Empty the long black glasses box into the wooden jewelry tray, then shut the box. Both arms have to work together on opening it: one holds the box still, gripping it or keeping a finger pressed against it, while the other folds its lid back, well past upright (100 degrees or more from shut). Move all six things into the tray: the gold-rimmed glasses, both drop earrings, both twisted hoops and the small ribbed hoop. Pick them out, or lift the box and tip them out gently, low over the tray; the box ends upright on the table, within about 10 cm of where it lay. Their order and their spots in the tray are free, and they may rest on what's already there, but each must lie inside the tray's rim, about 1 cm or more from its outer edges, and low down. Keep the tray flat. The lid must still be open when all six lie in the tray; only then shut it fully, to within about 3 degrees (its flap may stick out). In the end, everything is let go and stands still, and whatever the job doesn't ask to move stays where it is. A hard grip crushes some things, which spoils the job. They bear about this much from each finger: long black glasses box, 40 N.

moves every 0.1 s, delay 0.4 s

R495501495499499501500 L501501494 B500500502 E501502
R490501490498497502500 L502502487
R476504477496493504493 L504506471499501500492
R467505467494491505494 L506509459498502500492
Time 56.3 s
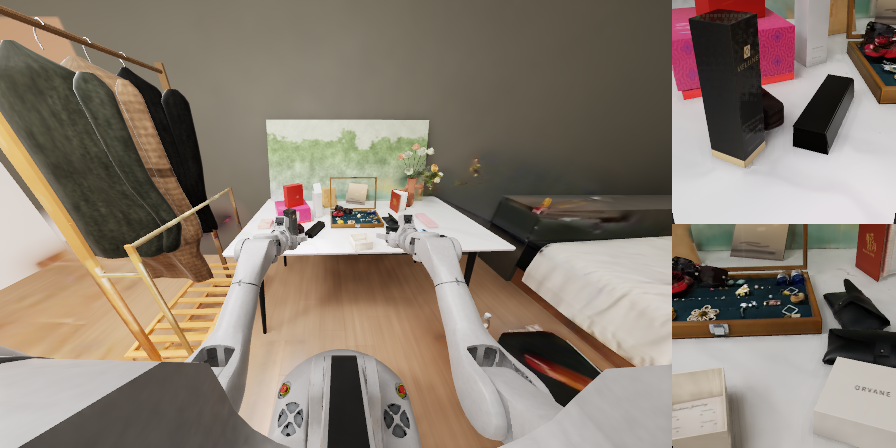C527 R566607441502543590600503497119e553589284 L448610444499543590600501500119e438590284 E500527

R462507460493489505490 L507512450497503500488
R458507458493488506494 L508513447497503500493
R459507457492488506489 L508513445497503500489
R458507457492488506493 L509513445497503500493
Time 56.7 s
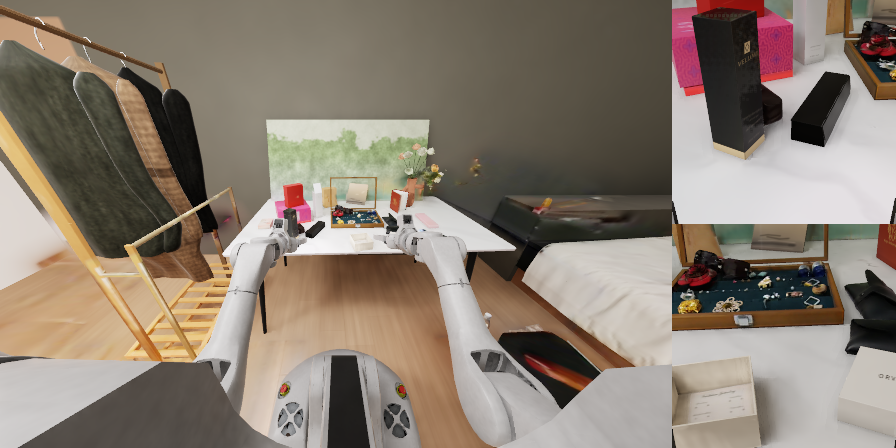C527 R560607435494546589600506503114e554590282 L448610437500543590600501500113e438592279 E500527

R458506457492488506490 L509513444498503500489
R458506457492489506494 L509513444498503500493
R459506457492489505490 L509513444497502500489
R461508452492488505493e550502496 L510512445497502500493
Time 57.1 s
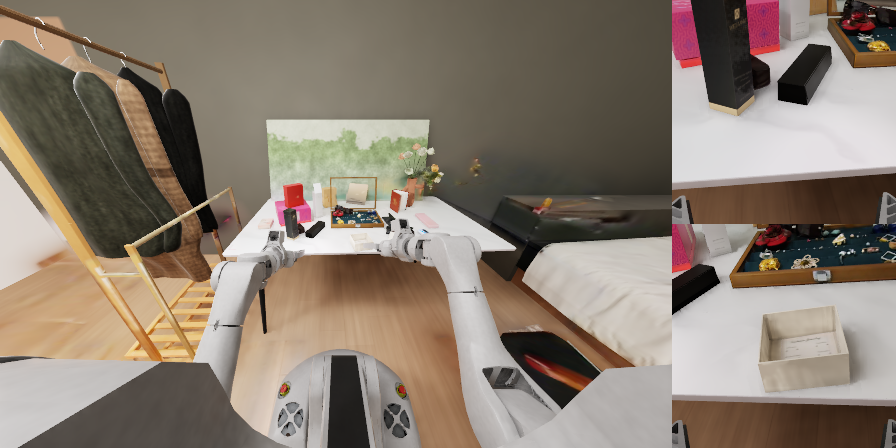C527 R545609421478552582598515516102e555593278 L450613420502545589600501497100e437597265 E500527

R456510445490486505490e544501495 L508512445497503500489
R456510445490486506494e534499495 L507512445497503500493
R463509454492488505492e522499496 L507510451498502500491
R474509467494491503495 L507509457498502500495
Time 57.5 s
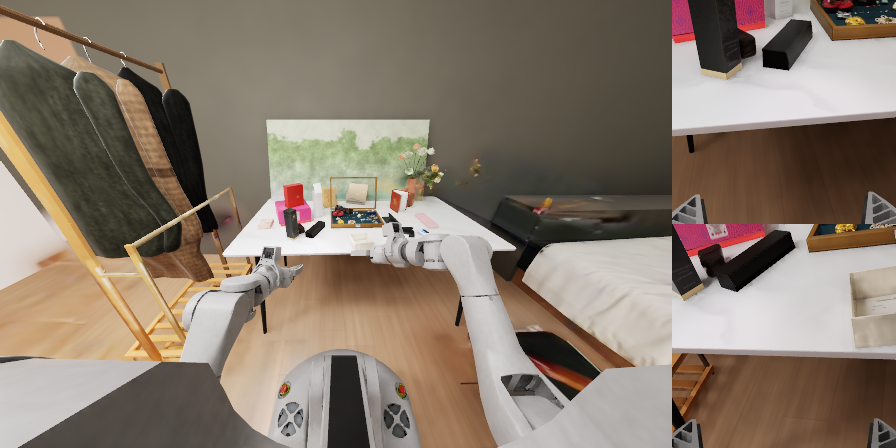C527 R526610406460556572592527530086e563594276 L454617396505547588600502493083e435598243 E500527

R482505480496495502500 L504507470498501500495
R488504486497497501500 L502505481
R495503493e512498499 L502502491
R498503497e512498499 L500500497
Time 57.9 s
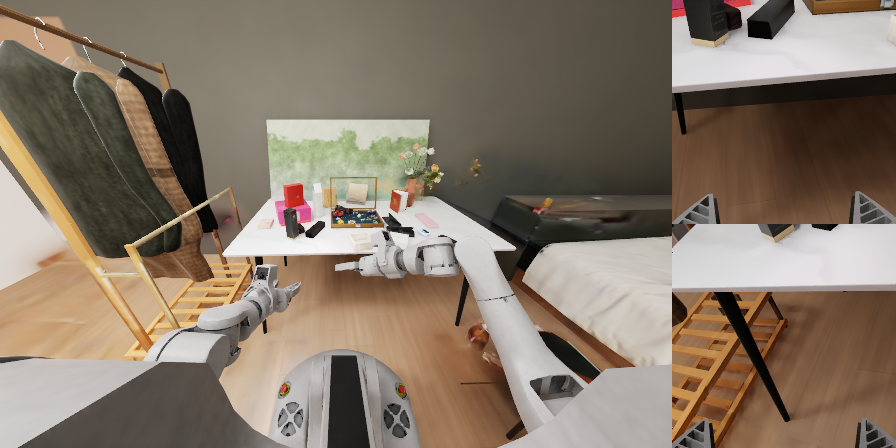C527 R509612387443559557582538542074e574594274 L456620377508550586599502490070e434595225 E500527

R504502502
hold
hold
B505501499
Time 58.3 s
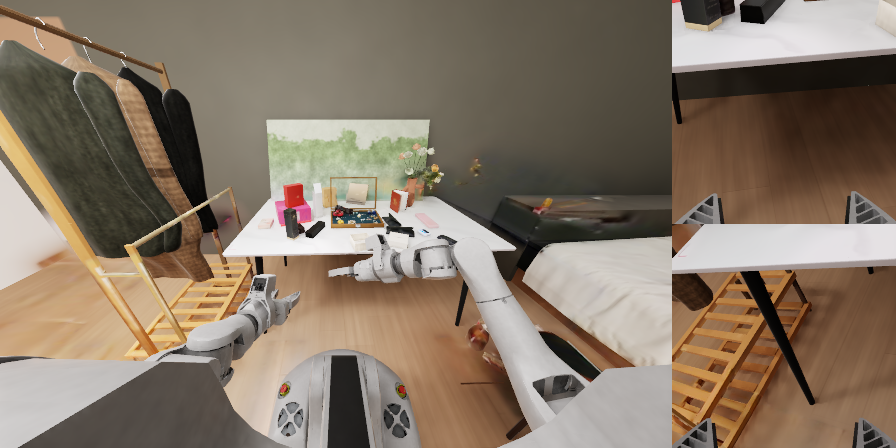C527 R504613382440560552580541544073e575594273 L457622370509551586599501489067e433592217 E500527

B510501499
B515501499
B519502498
B521502498
B522503498
B522503498
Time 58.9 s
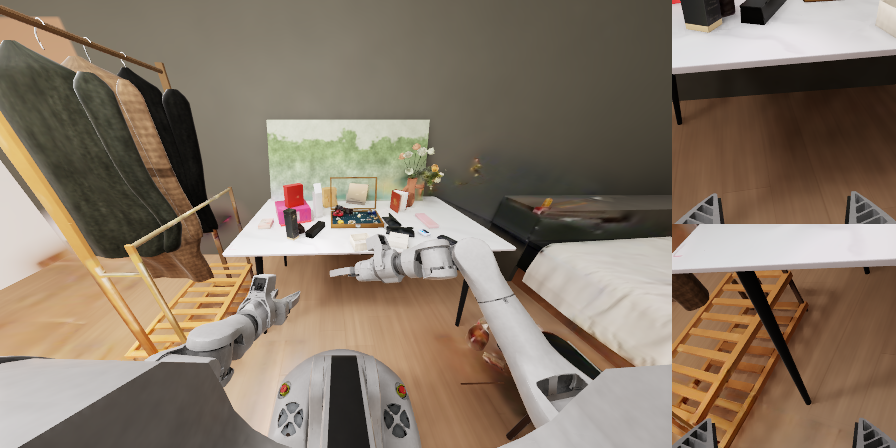C527 R505613383440560553580541544073e577594274 L457622371509551586599501489067e433592217 E500527

B522503498
B522504498
B522504498
B522504498
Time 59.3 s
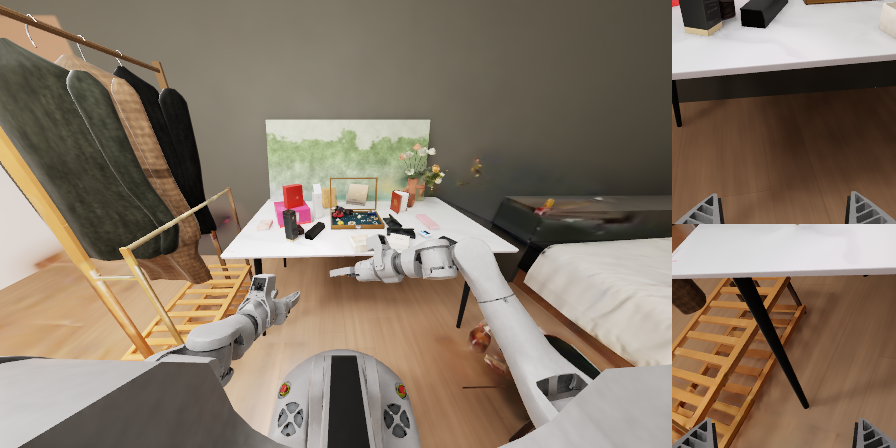C526 R503616384441560553580541544073e574597275 L455625372509551586599501489067e431595219 E500527

B522504498
B522503497
B522503497
B522503498
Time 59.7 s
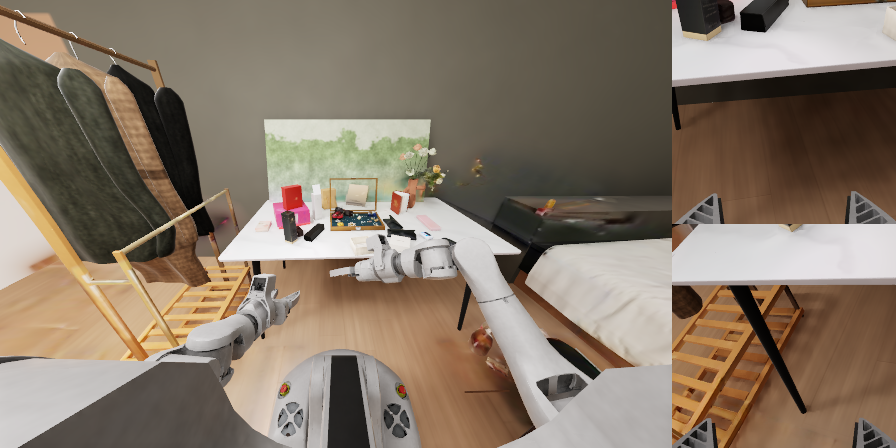C526 R504613384440560553580541544073e576594275 L456621371508551586599501490067e433592218 E500527

B522504498
B522504498
B522504498
B522504497
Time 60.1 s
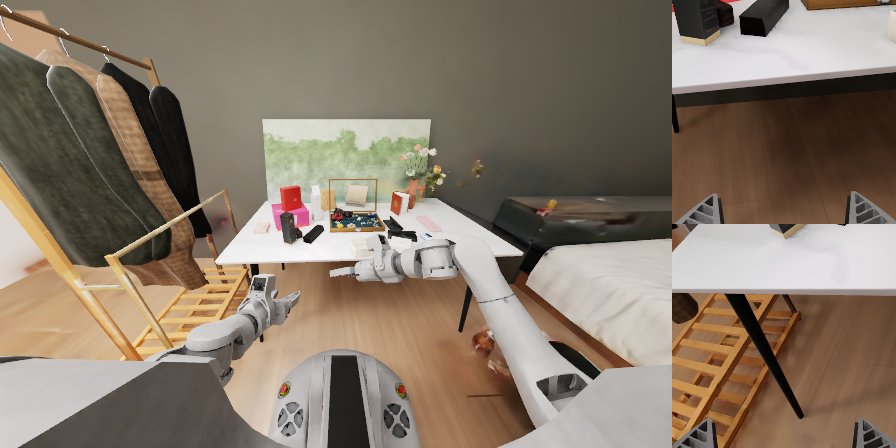C526 R505616385440560552580541545073e577596277 L457624373508551586599501490067e434594219 E500527

B522503497
B522503498
B522503498
B522504498
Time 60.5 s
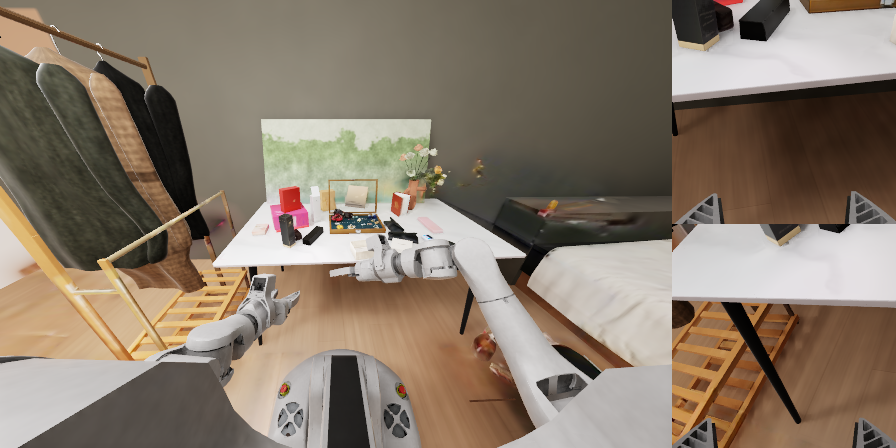C527 R503616383441560553581541543073e574596273 L455624371510551586599501488067e430595218 E500527

B522504498
B522504498
B522504497
B522504498
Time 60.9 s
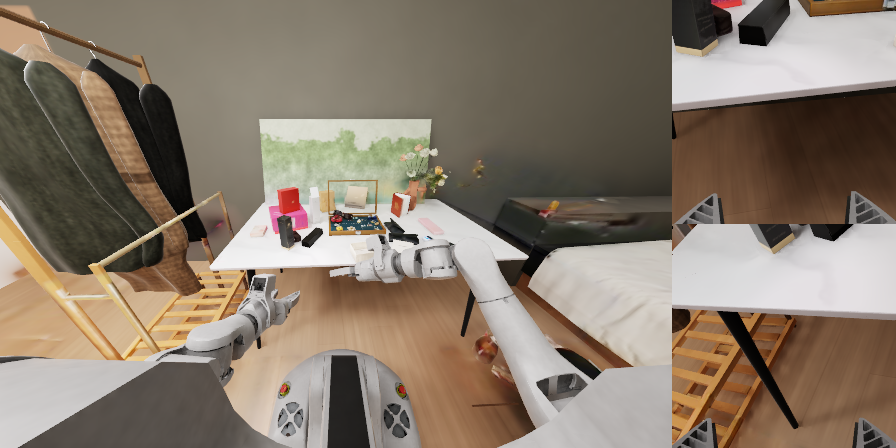C526 R505616383440560552580541544073e577596275 L456624371508551586599501490067e434594217 E500527

B522503497
B522503498
B522503498
B522504498
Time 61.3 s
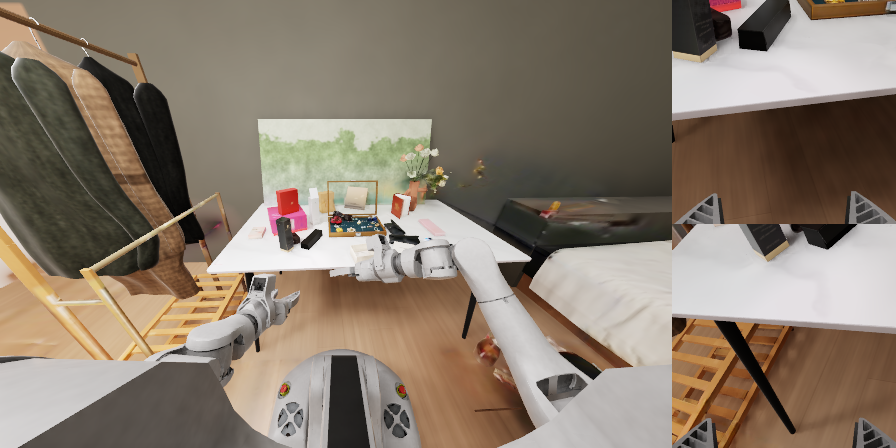C527 R503617384440560552580541545073e576597276 L455625371508551586599501490067e433595218 E500527

B522504497
B522504497
B522504498
B523504498
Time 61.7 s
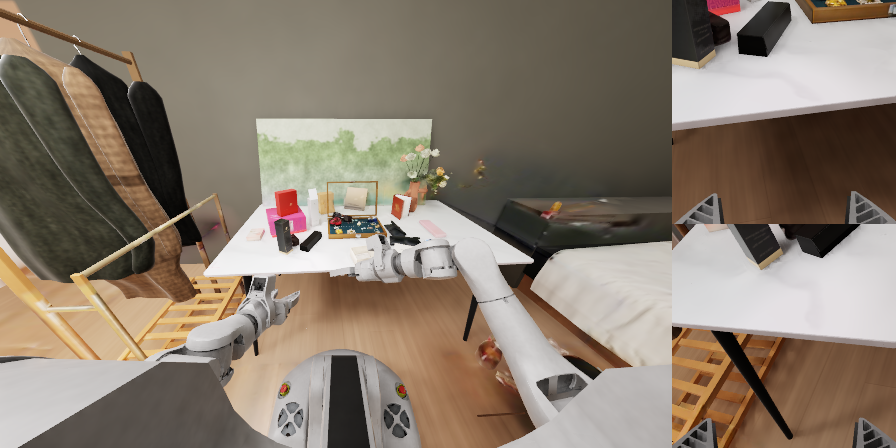C527 R505616383440560553580541544073e577596274 L457624371508551586599501490067e434595217 E500527

B523503498
B523503497
B522503497
B522504498
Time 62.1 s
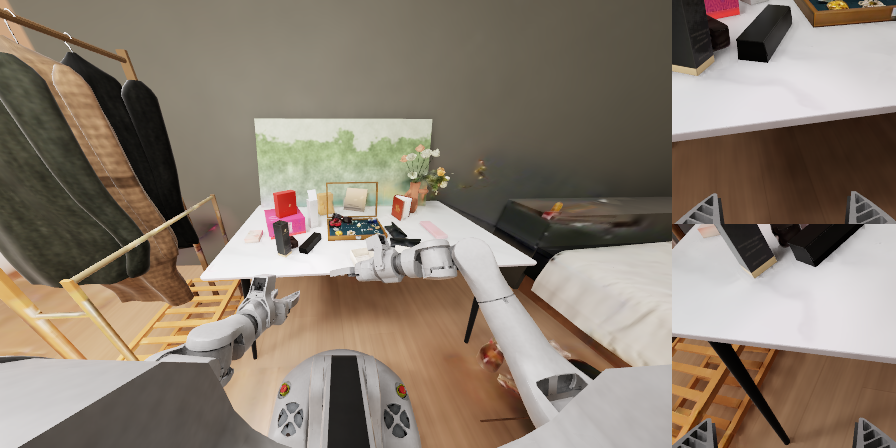C527 R506617382440560553580541544073e578597273 L458625370508551586599501489067e435596217 E500527

B522504498
B522504498
B522504498
B522504498
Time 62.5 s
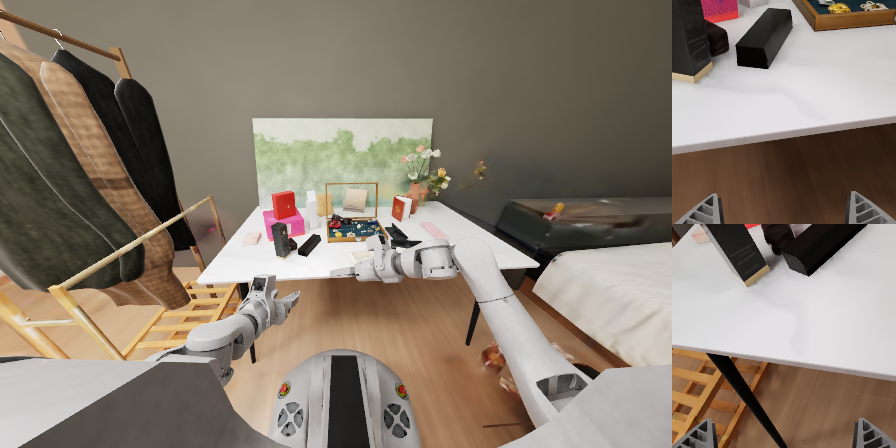C526 R502613385440560553580541544073e573593276 L453621373509551586599501489067e430592219 E500527

B522504498
B522503497
B522503497
B522503498
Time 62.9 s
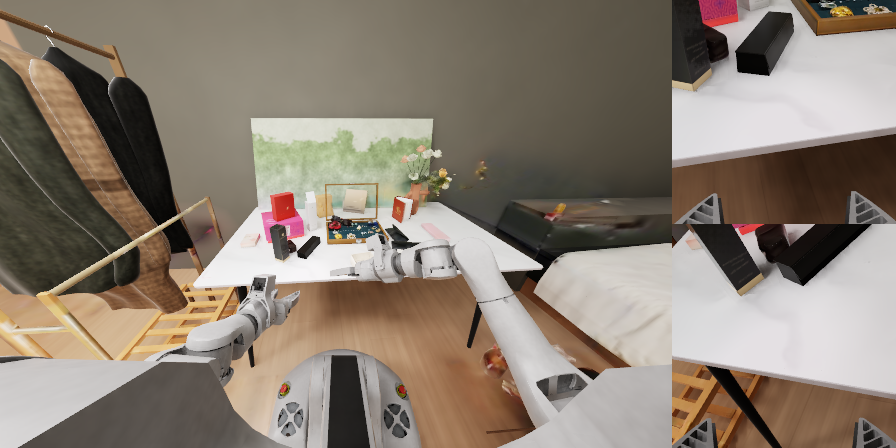C527 R505618386440560553580541544073e577598277 L457626374508551586599501490067e434597220 E500527

B522504498
B522504498
B522504498
B522504497
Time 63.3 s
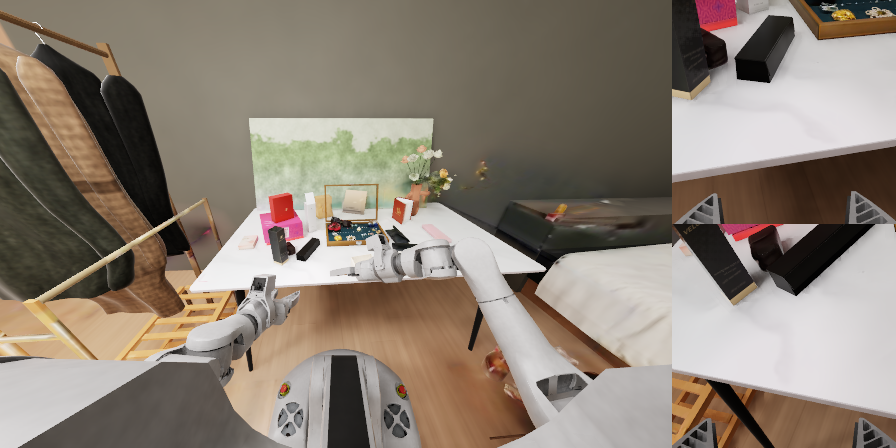C527 R506616379440560553580541544073e578596270 L458624366508551586599501490067e435595213 E500527

B522503497
B522503497
B522503498
B522504498
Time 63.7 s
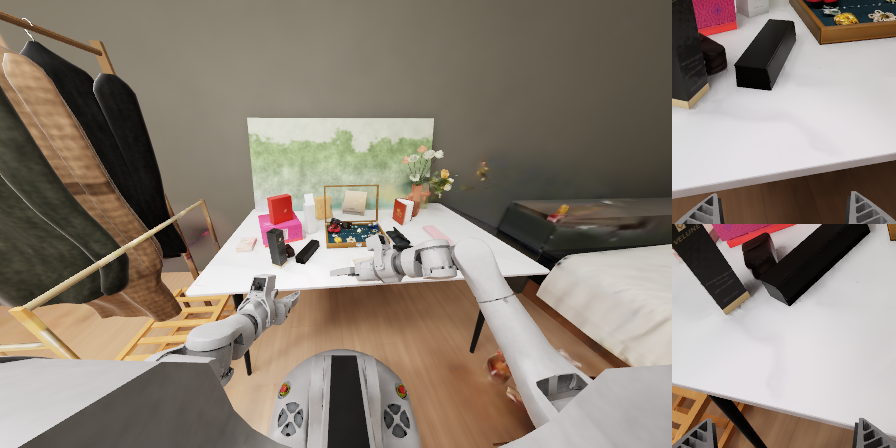C526 R504616387440560552580541545073e577596279 L456624374508551586600501490067e434595221 E500527

B522504498
B522504498
B522504498
B522504497
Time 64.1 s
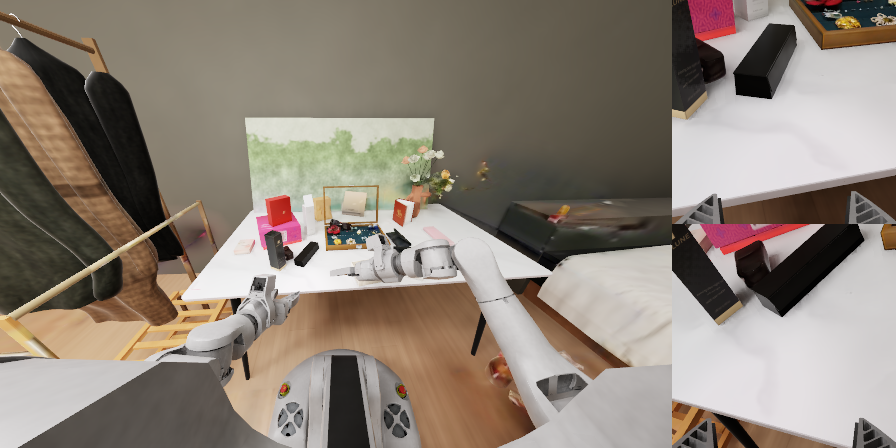C526 R506615386440560552580541544073e578596277 L458623373508551586599501490067e435594220 E500527

B522504497
B522503498
B522503498
B522503498
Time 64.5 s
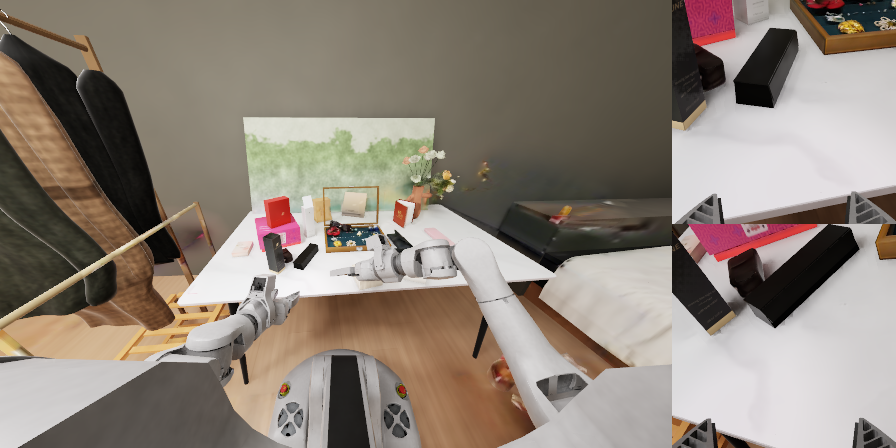C527 R507619379441560553580541544073e578599270 L459627367509551586599501489067e435597214 E500527

B522504498
B522504498
B522504498
B522504497
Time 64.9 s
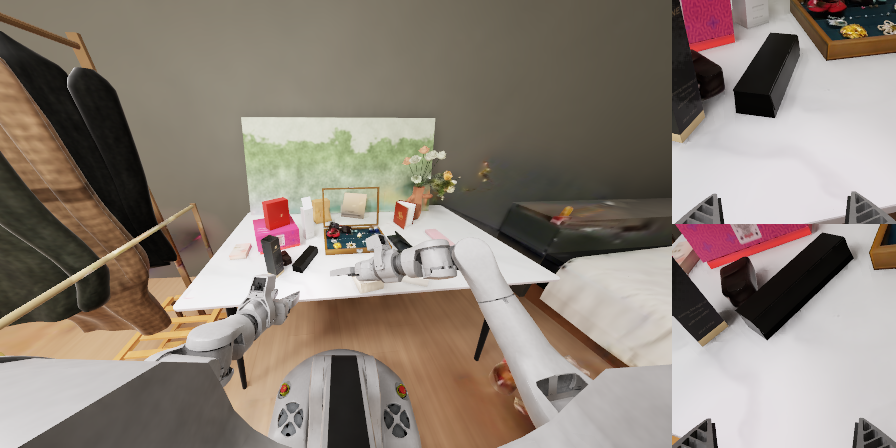C527 R505617384440560552580541544073e577597275 L457625371508551586599501490067e434596218 E500527

B522503497
B522503498
B522503498
B522504498
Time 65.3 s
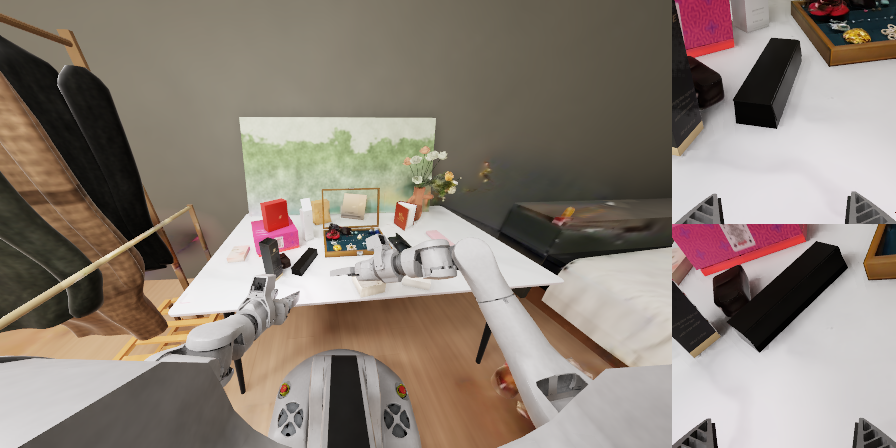C527 R505616385440560553580541544073e577597276 L457624373509551586599501489067e434595219 E500527

B522504497
B522504497
B522504498
B522503498
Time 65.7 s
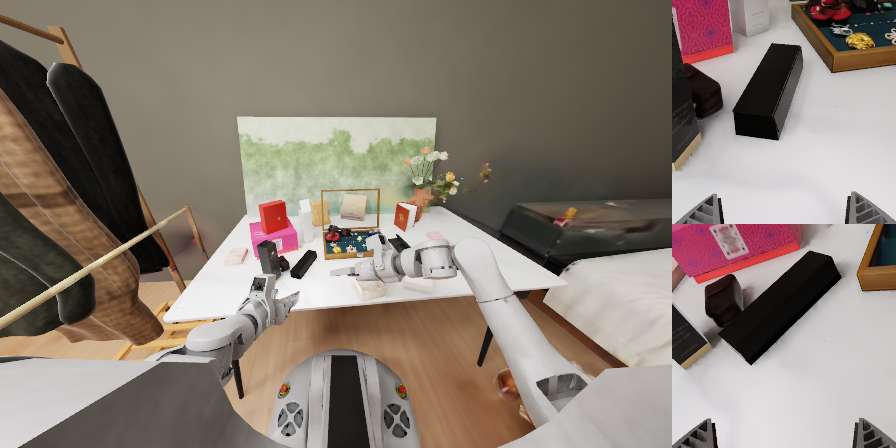C526 R505617382440560553580541544073e577597274 L456625370508551586599501490067e434595217 E500527

B522503498
B522503497
B522503498
B522504498
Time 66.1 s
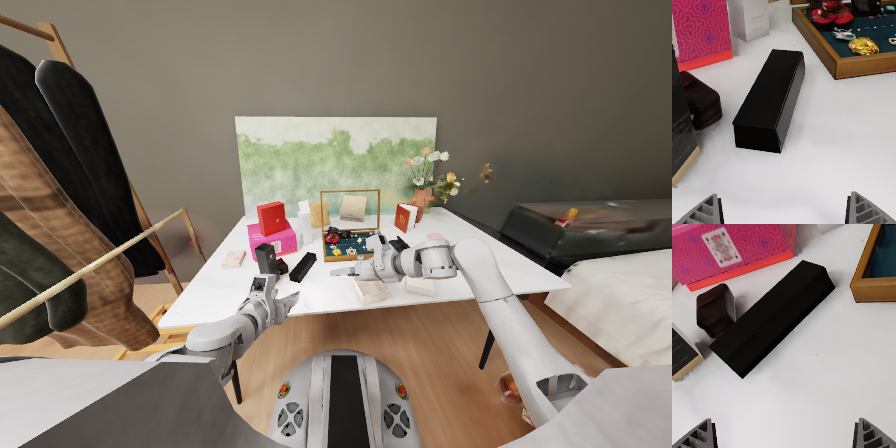C527 R506616381440560553580541544073e578596272 L458624369509551586599501489067e434595216 E500527

B522504498
B522504498
B522504497
B522503497
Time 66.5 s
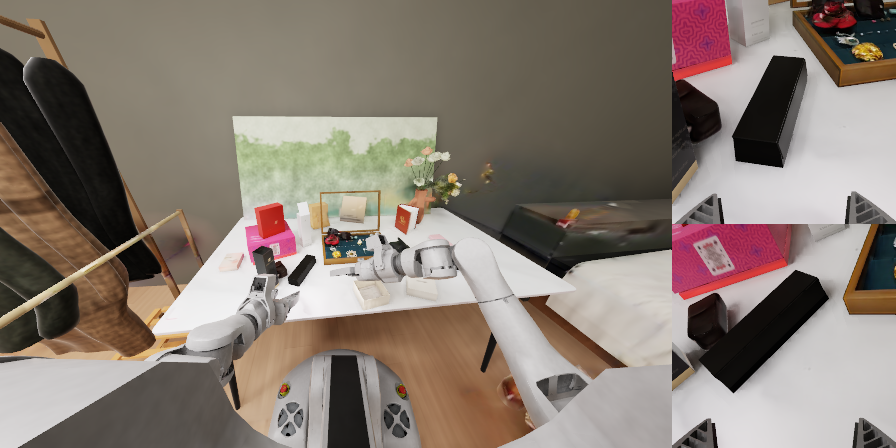C526 R505617384440560553580541544073e577597275 L457625372508551586599501490067e434596218 E500527

B522503497
B517503498
B512503499
B508502500
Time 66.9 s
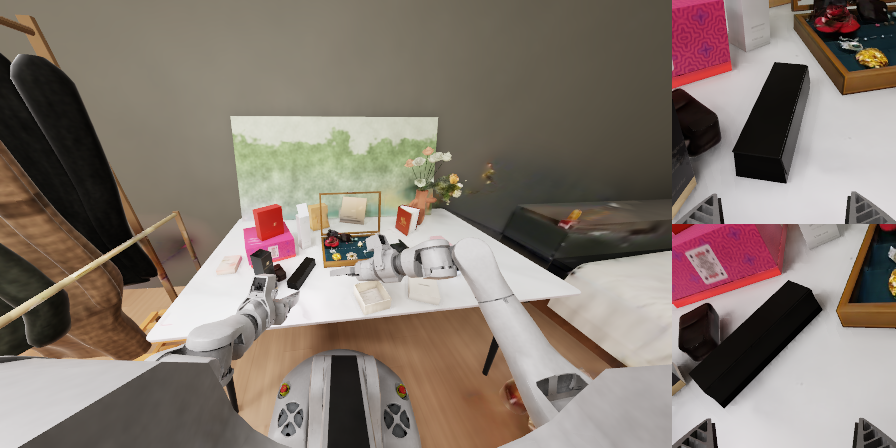C527 R509618380440560552580541545073e582598272 L461626367507551586600501491067e439597213 E500527

hold
hold
hold
hold
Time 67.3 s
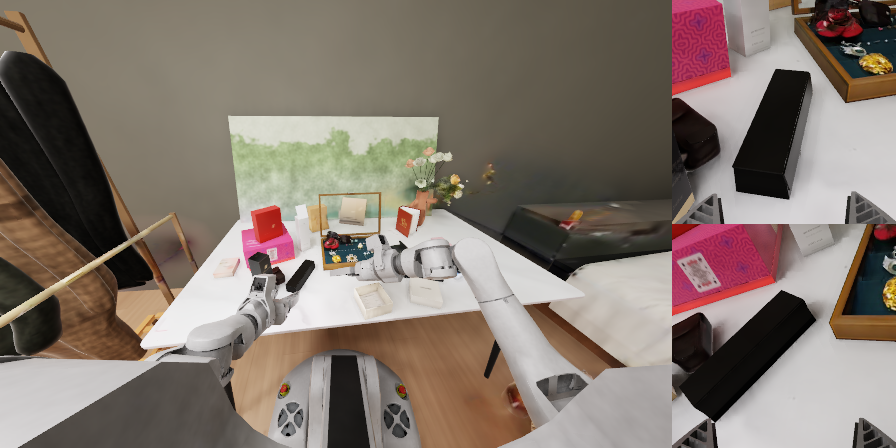C527 R503618383440560552580541544073e575599275 L454626371508551586599501490067e432597217 E500527

hold
R498500501499501502500 L501502507500502500500
R497500501497502504500 L502505514499503500500
R494501502494504509500e505500497 L506509528498505500513
R491504502492506512500e507501494 L508511538498507500513
R495507505490508513500 L507510544498508500517
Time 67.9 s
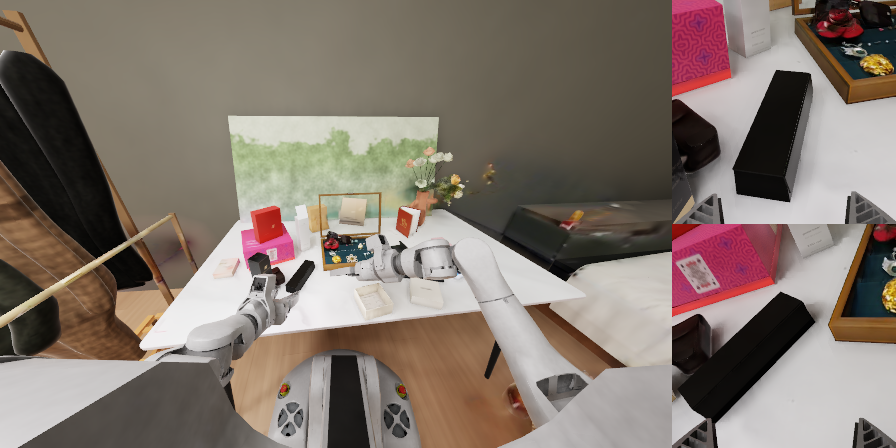C527 R504616383440560552580541545073e577597275 L456624370507551586600501490067e434595217 E500527

R492507503489508514500 L506510544498508500511
R490505503489508515500 L504510537499505500508
R488504502489508515500e499503490 L503512528499503500500
R489505503490508515500e502503489 L504513521
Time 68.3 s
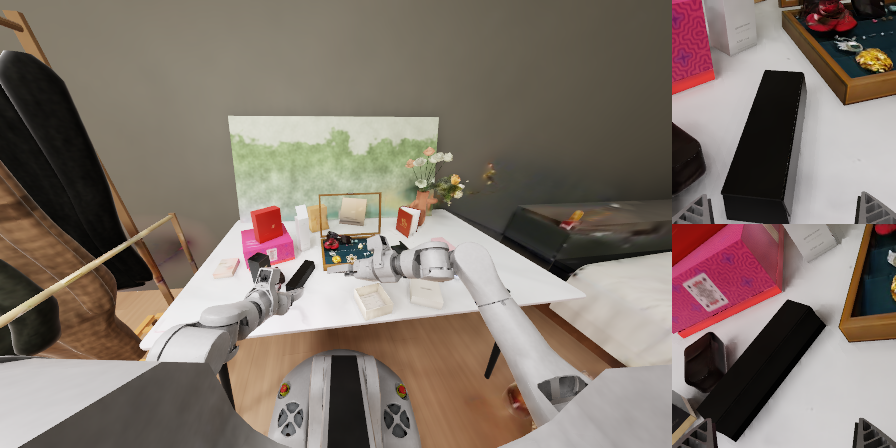C527 R501616384435556551576555536073e577597274 L457629381513553584599502483080e430598230 E500527

R494508505490508514500 L503514518
R491506503489508515500 L508508508
R489503503489508516500 L512503500
R489504503489508516500 L512500497
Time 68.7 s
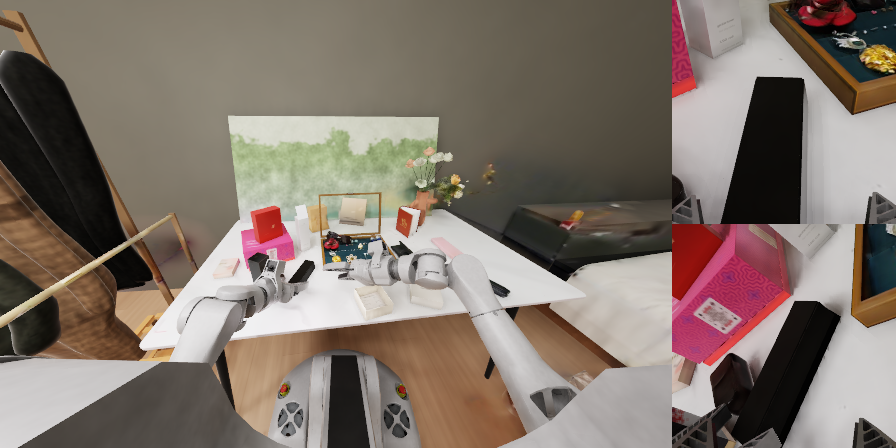C527 R497617385429550550565574519073e573599270 L458634394518555581597502478089e427599244 E500527

R490505503489508515500 L512500495
R489505503490507515500 L505502494502502499500
R489505503490507515500 L496504494504505499500
R485507505492506512500 L494508492507509497489
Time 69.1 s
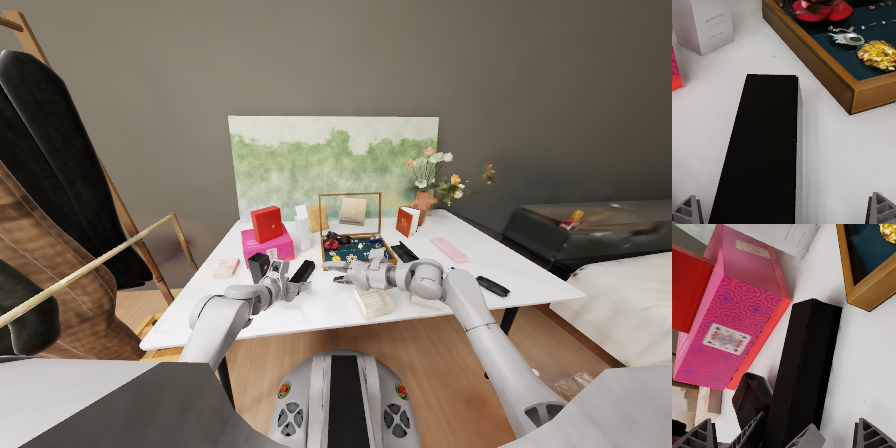C527 R493619387425542552550587501073e569600266 L461637397519555581597501477089e427599247 E500527

R481509506493505509500 L496510491510512496489
R474513507496503505500 L496513489510513496485
R471515509 L496513488510513496492
R472514509 L496510491508510497493
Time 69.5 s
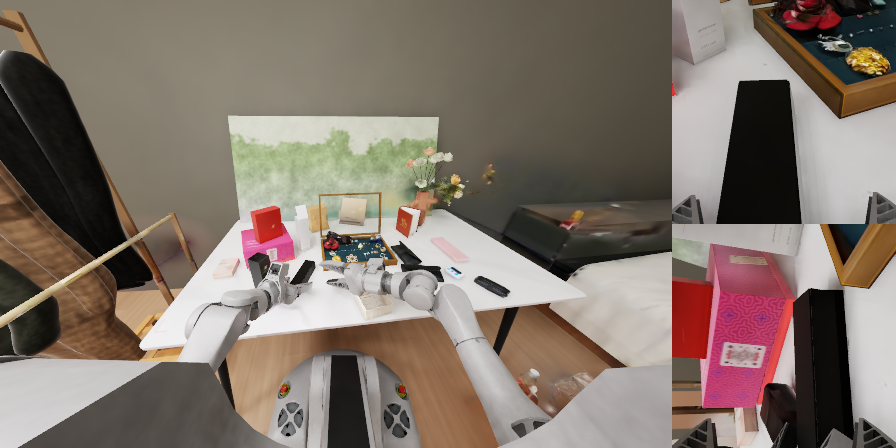C527 R489621388423534554531594485073e562601263 L462636396523550583596501473087e425598242 E500527

R475513508 L497508494505506498500
R484508505 L500503497502503499500
R491504503 L500501498
R496501502
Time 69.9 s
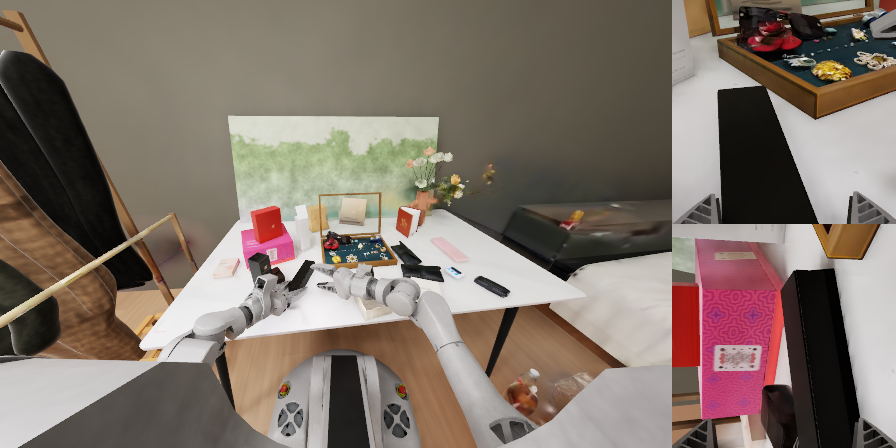C527 R479627391423532555525595479073e555600263 L460639393540536584590502457069e417594235 E500527

R498499500
L502501499
L502500499
hold
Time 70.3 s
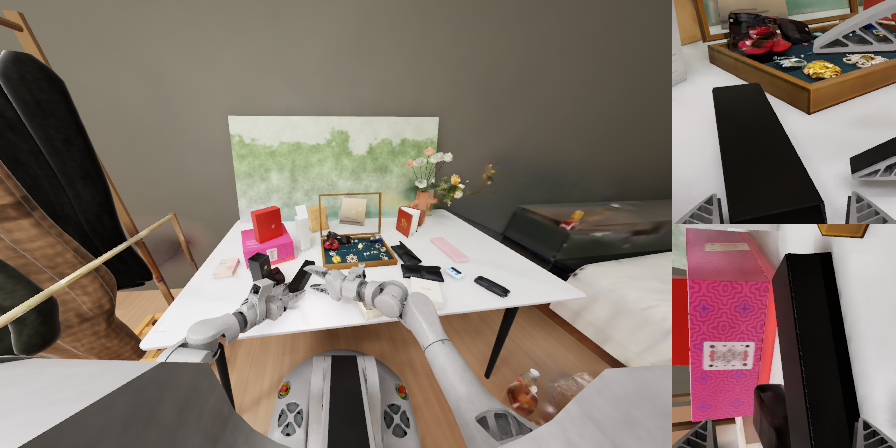C527 R473631392423532555524595479073e553600265 L460640393543534584589502454068e416593234 E500527

hold
hold
hold
hold
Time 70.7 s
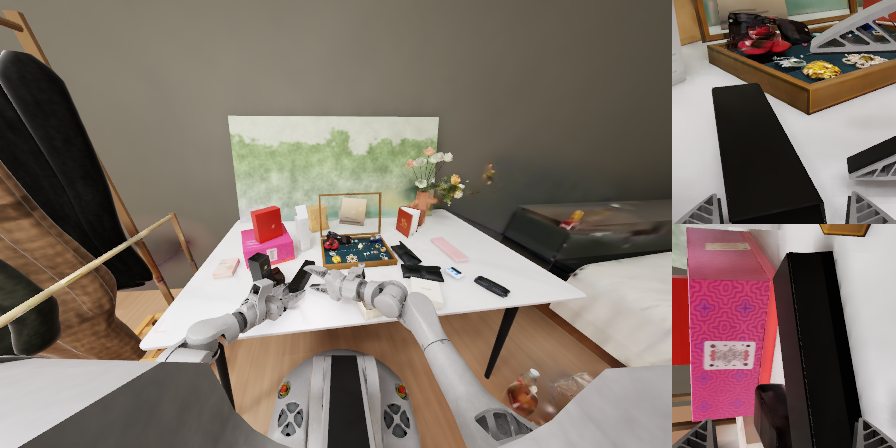C527 R473630393423532555524595479073e553600265 L460640392543533584588502453068e416593234 E500527

hold
R498505503 L502502499500502500500
R496510506 L503503499500503499500
R494511507 L502502501
R494509508 L500500502
R494505506 L500499502
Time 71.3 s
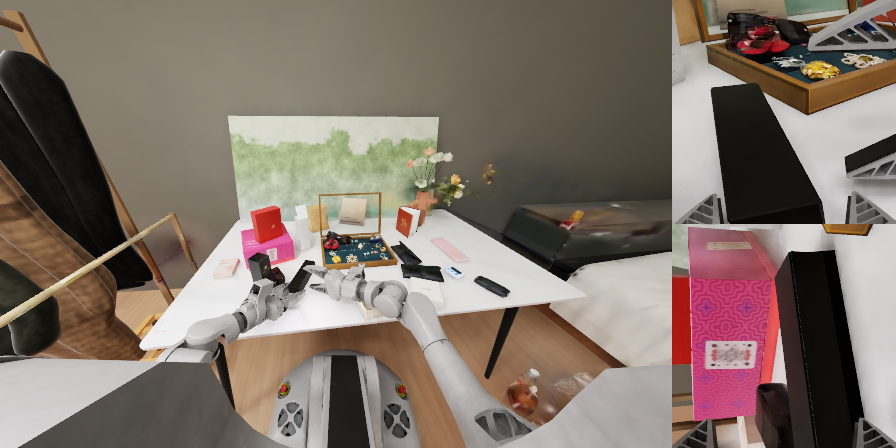C527 R473631393423532555524595479073e552600265 L460640392544533583588502453068e416593234 E500527

R494502505
R494500504
R494500503
R493500503
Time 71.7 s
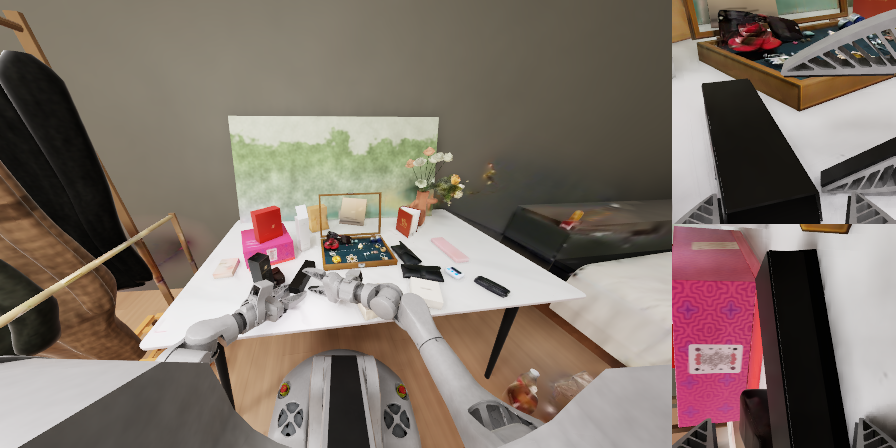C527 R471635395423532555524595479073e552599268 L461641392546533582587501451068e415593235 E500527

R492500503
R495497502
R498495500
R499491499
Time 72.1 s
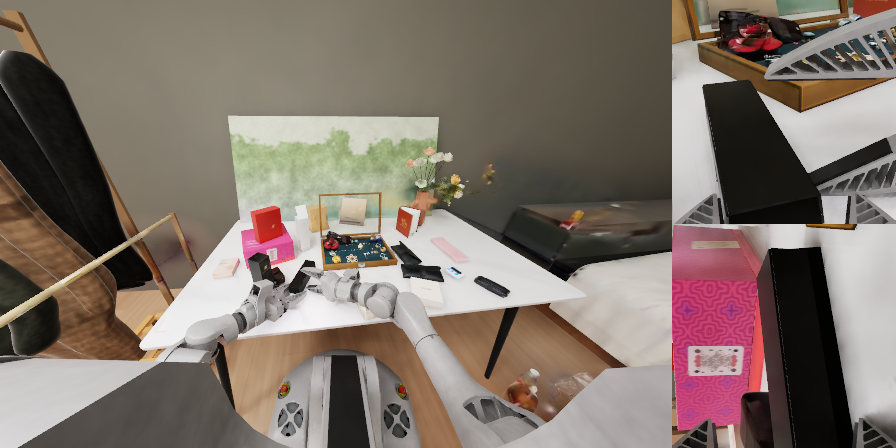C527 R469635396423532555524595479072e551598269 L461641392546533582587501451068e415593235 E500527

R500487499
R500485499
R500484499
R499489498
